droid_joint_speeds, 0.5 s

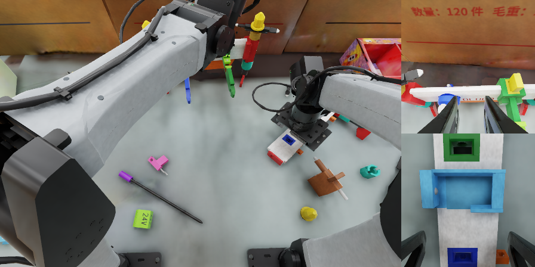R joints -5 101 62 -45 16 44, 319 -275 39, 8 -29 -95, -77 -63 13, 85. L joints -31 111 100 -29 -31 -21, 499 -8 235, 82 9 -56, 8 -100 -5, 28. Camera 80 6 553, 43 -1 -90, -3 -100 0

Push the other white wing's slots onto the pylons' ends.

[-0.02, 0.05, -0.04, 0.09, 0.00, -0.01, 0.37, 0.00, 0.00, 0.00, 0.00, 0.00, 0.00, 0.71]
